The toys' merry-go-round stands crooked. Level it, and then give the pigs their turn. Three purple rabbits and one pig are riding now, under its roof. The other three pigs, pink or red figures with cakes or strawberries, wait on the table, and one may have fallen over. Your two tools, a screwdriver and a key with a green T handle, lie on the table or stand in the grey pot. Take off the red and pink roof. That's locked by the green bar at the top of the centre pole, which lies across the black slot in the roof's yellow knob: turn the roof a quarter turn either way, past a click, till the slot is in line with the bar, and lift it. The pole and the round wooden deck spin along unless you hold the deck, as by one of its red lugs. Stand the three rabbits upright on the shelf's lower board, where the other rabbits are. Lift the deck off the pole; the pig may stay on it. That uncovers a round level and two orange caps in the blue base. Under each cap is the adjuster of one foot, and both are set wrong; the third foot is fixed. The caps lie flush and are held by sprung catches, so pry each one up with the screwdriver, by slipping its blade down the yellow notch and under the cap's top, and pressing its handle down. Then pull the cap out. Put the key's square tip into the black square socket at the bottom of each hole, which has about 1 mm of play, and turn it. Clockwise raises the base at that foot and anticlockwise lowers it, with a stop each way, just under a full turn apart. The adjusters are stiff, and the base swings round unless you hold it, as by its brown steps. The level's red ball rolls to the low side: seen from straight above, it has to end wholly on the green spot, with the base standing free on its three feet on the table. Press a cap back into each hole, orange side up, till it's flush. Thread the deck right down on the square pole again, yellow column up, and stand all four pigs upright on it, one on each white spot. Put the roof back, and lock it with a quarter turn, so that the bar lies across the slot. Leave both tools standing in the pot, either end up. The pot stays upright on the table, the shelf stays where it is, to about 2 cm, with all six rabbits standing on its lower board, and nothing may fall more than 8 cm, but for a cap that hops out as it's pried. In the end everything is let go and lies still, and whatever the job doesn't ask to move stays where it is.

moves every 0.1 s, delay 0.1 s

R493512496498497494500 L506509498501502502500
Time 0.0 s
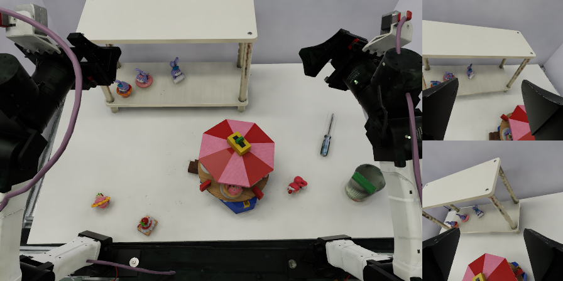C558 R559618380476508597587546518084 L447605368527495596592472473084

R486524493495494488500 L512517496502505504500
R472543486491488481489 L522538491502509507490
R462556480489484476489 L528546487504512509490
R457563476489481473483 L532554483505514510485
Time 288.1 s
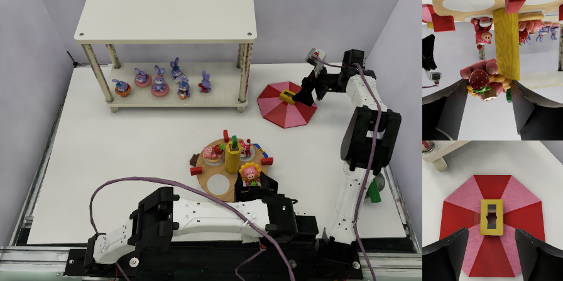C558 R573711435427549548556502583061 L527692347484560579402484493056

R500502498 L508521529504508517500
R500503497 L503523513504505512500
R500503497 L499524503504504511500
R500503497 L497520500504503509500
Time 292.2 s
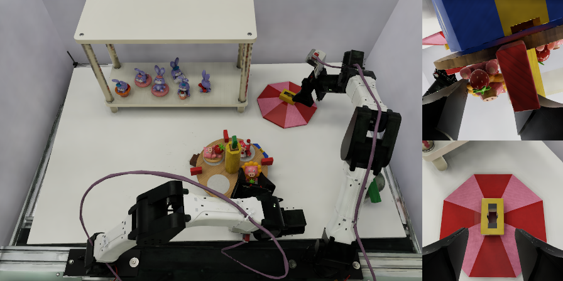C558 R573712434427549548556503583061 L528705352486555583405468505056

L499507498
L499507498498500501516
L499506498498500501516
L500504499499500501513
L499504499
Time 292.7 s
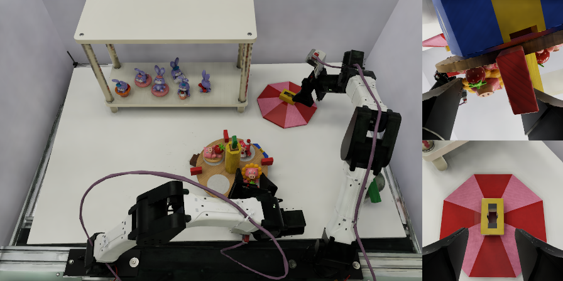C558 R573712434427549548556503583061 L528706352486555582405468505071

L499503500
L499503500
L500502500
L495499486499498501500
L490495473499496502500
L491492460499495498500
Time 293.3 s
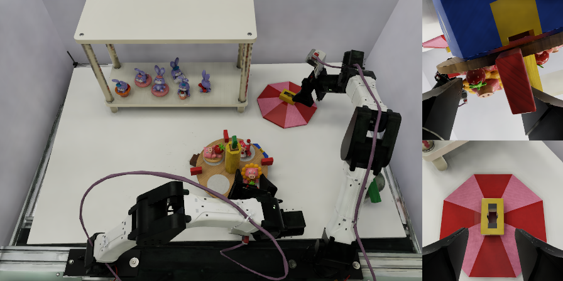C558 R573712434427549548556503583061 L527707349485556581406467505071

L493488454498493494500
L489490462497487484500
L483493473495482476500
L471498484492475469500
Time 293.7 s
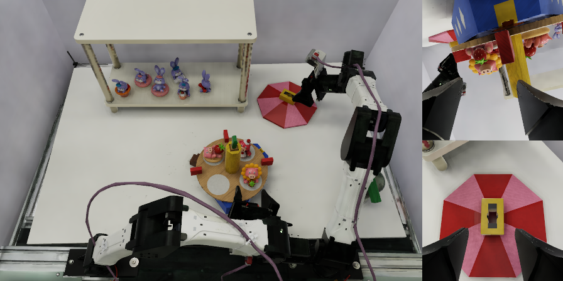C558 R573712434427549548556503583061 L526704335488560579402478502071

L464496490491470463500
L459496493490467460500
L460499496490465457500
L459507499489463459505
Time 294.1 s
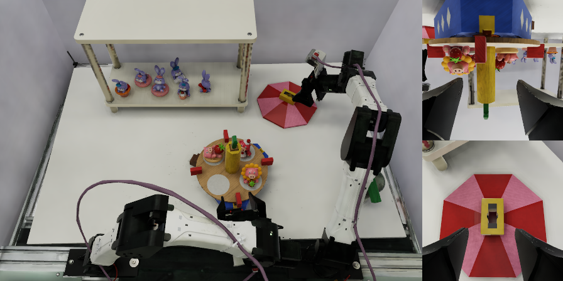C558 R573712434427549548556503583061 L514702332489570570403508477071

L459512501489462460505
L461513500489462460500
L463512498489463460500
L465510495489463460500
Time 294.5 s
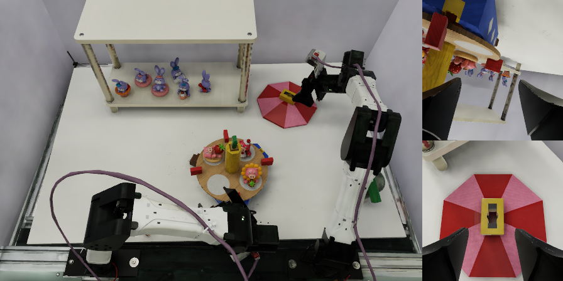C558 R573712434427549548556503583061 L498705333492580560423533445076

L468508494489463460500
L469508493489463460500
L470508492489463461500
L471507491489463462500
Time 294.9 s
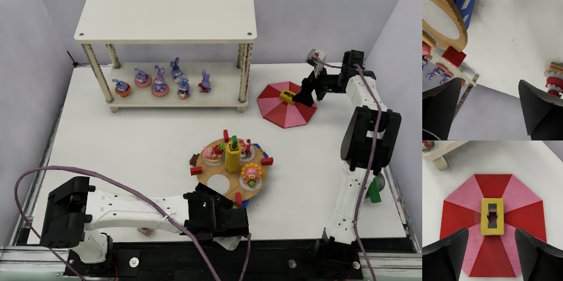C558 R573712434427549548556503583061 L483706331502586550460547421076

L473506491488463462500
L475507491488463462500
L475508492488463463500
L476509491488463463500
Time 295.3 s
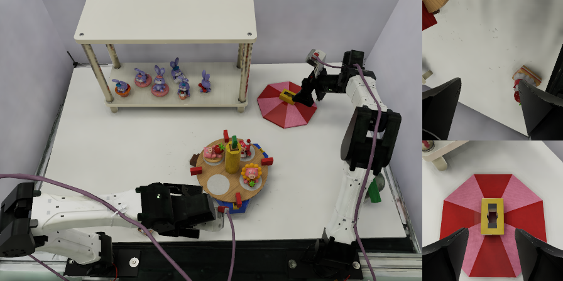C558 R573712434427549548556503583061 L469708328516588545504545411076

L476509491488464464500
L477509491488464465500
L477508491488465466500
L481508491489467468500
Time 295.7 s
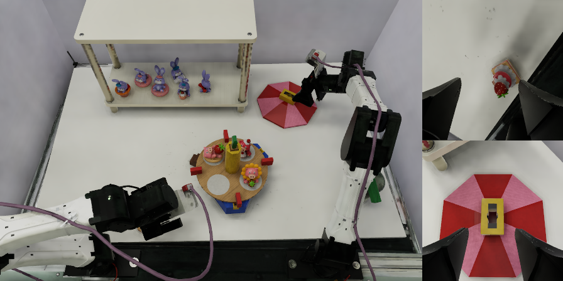C558 R573712434427549548556503583061 L457711325529585544547528416076

L482508491490470471500
L487507492492475477500
L489505493493479481500
L494504495494485487500
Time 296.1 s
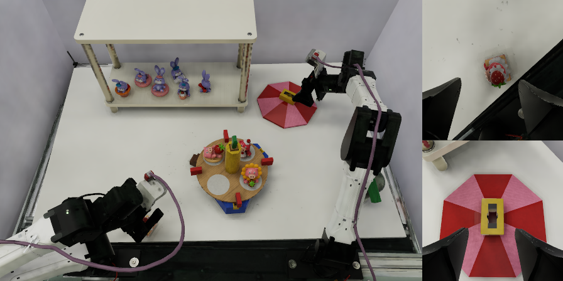C558 R573712434427549548556503583061 L451713323539578549572508431076

L496502498496489490500
L500501500497493493500
L503501501497496496500
L504501501498497497500
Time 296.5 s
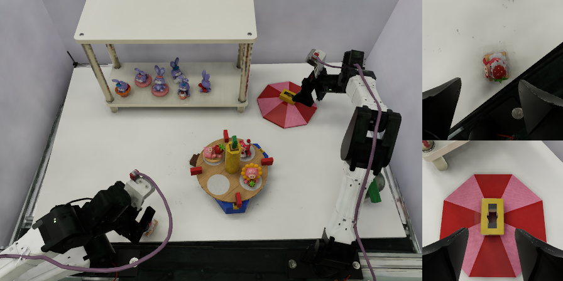C558 R573712434427549548556503583061 L449713322540576551578501437076

L505500501498498498500
L505500502498498498500
L505499502498498498500
L505499502
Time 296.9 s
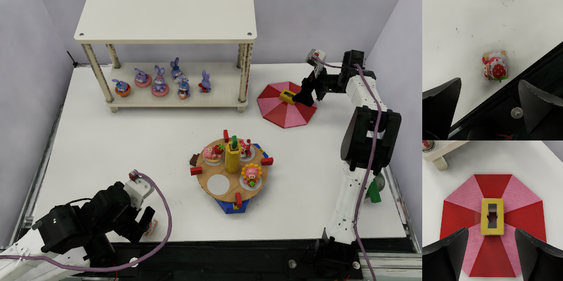C558 R573712434427549548556503583061 L449714322540576550578500438076

L505499502
L505497503
L504496503
L503496503
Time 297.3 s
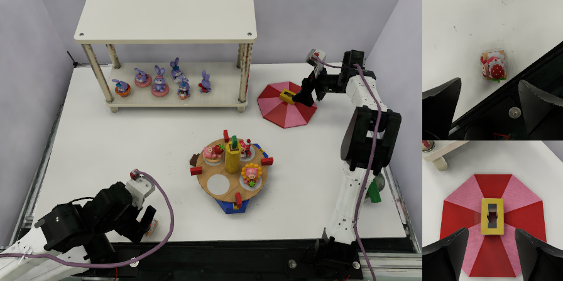C558 R573712434427549548556503583061 L449714321539578549579499439076

L502497502
L501498501
L501498501
hold
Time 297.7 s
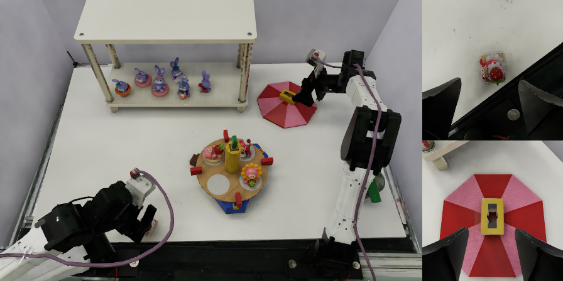C558 R573712434427549548556503583061 L450714322540577550579498439076

hold
L506507503505499497500
L512516506508498493500
L513528507508499494500
L511534509505499496500
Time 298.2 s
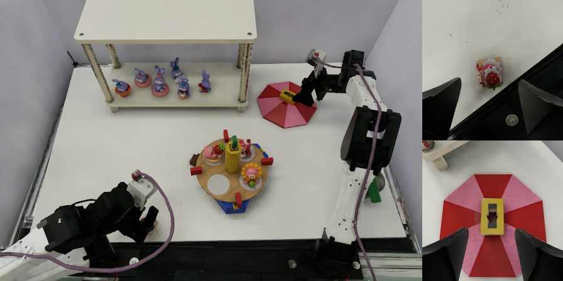C558 R573712434427549548556503583061 L453718322545573551577497437076

L504530510503498499500
L501525508501497501500
L499515506
L500508503
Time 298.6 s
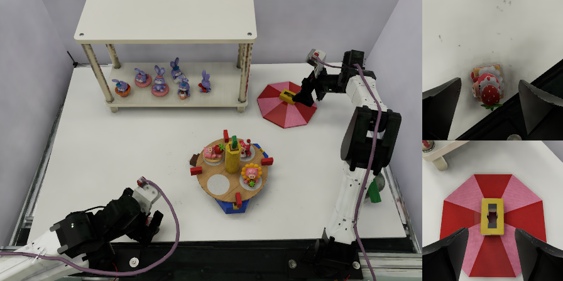C558 R573712434427549548556503583061 L454726324543573553579498439076

L499505502
L498505501
L497506500
L497506500
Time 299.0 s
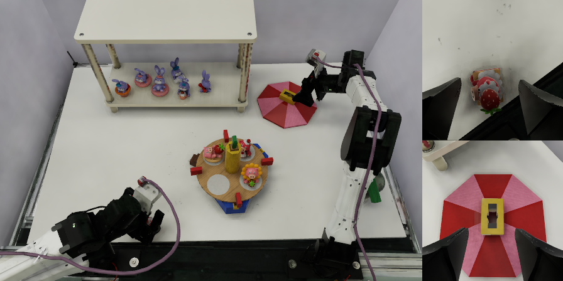C558 R573712434427549548556503583061 L454726324544572554579497439076

L497506500500501502460
L498504500501501501460
L499502500501500501460
L500500500501501500471
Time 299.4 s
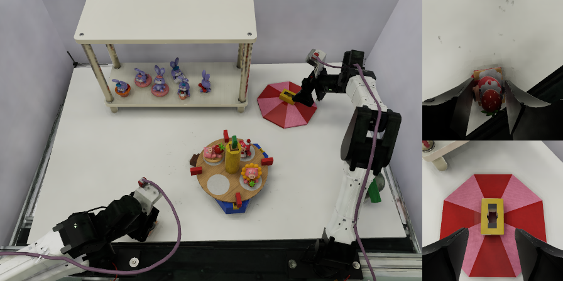C558 R573712434427549548556503583061 L454727324543573554579498439040

L499500500500500500472
L499500500500500500472
L498491499500500501490
L496481498499499502490
L501469503500496500490
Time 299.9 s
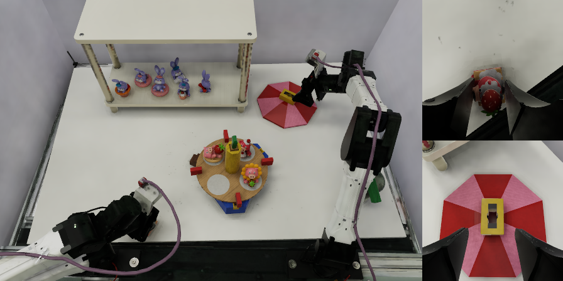C558 R573712434427549548556503583061 L453727324542573553579499439040

L506458509501492497490
L519453518501485496490
L528454523500479495490
L537454526500476497490
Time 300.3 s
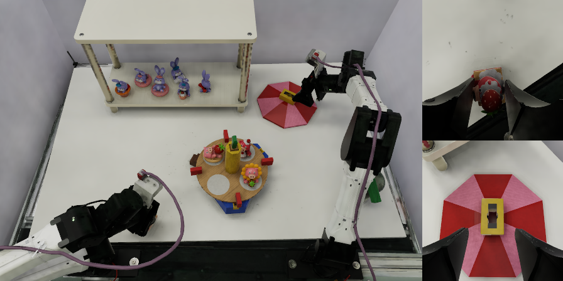C558 R573712434427549548556503583061 L456717326537574556583500445040

L543453529501473496490
L548451531504470494490
L551452532505469493490
L550458530505468495490
